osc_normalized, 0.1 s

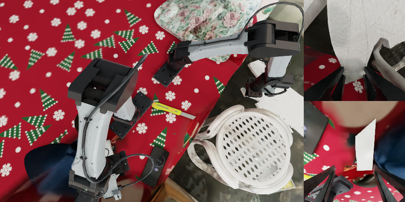R 78 -340 435, -1 2 -100, -55 -84 -2, 90. L 379 358 234, 11 1 -99, 49 -87 4, 39. Camera 142 -181 1110, -15 18 -97, 77 64 0

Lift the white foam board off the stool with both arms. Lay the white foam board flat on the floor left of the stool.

[0.023, -0.054, -0.057, 0.021, 0.040, 0.011, -0.83, -0.006, -0.014, -0.119, 0.000, 0.000, 0.000, 1.00]
